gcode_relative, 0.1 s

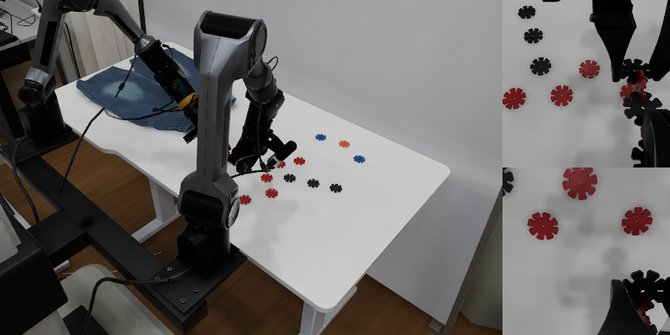R 246 -163 99, -4 23 -97, -100 -8 2, 31. L 240 -95 120, 7 -74 -67, -100 -9 0, 2. Camera -344 -717 794, 56 51 -66, 67 -74 0

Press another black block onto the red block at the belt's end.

T1 G91 G1 X-0.1 Y-0.3 Z-0.1 A-0.1 B0.1 C-0.1 S0.0
T2 G91 G1 X0.0 Y0.0 Z0.0 A0.0 B0.0 C0.0 S19.9
